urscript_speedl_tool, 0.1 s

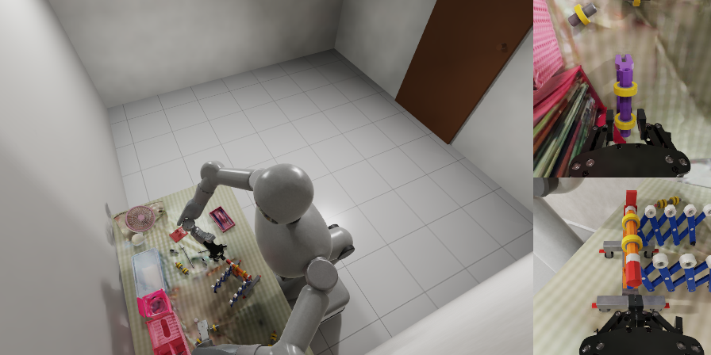R -228 1476 610, 72 44 -54, -60 0 -80, 0. L -223 1479 162, -4 100 8, 91 0 41, 28. Camera 1615, 0 79 61, 100 0 0

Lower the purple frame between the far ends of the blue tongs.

speedl(in_tool([0.000, 0.000, 0.000, 0.00, 0.00, 0.00]), a=5) # right
rq_move(255) # right
speedl(in_tool([0.001, -0.002, 0.038, 0.00, 0.00, 0.00]), a=5) # left
rq_move(149) # left
